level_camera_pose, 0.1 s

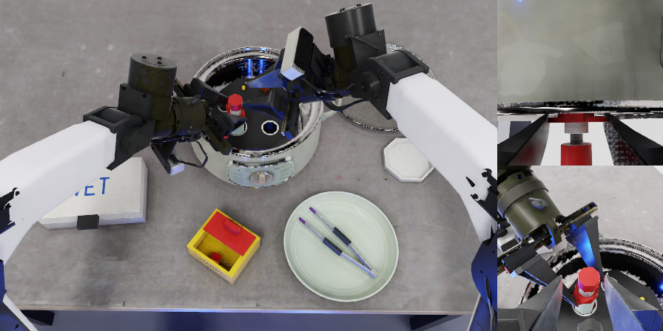R 2 550 416, -85 50 18, 20 -2 98, 35. L -27 611 428, 69 56 46, -56 1 83, 44. Camera 754, 0 88 47, 100 0 0
R501637354415550518520498598035 L493653357569556546444501583044

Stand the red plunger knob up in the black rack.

R498639355415550517519500598034 L493653357569556546444501583030
